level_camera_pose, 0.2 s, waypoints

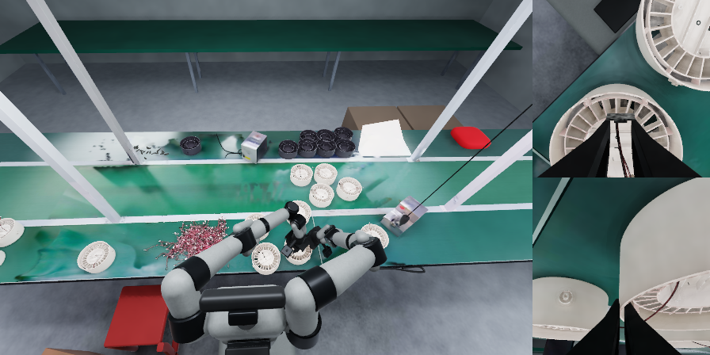R 223 1104 497, -33 87 37, -72 3 -70, 3. L 140 1070 416, -16 97 -20, -76 0 65, 17. Camera 1174, 1 78 63, 100 -1 0
R556776374467587537428503430003 L535767354484597480424500565017

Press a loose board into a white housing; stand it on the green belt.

R556776374467587537428503430000 L535768354482596480424500565000
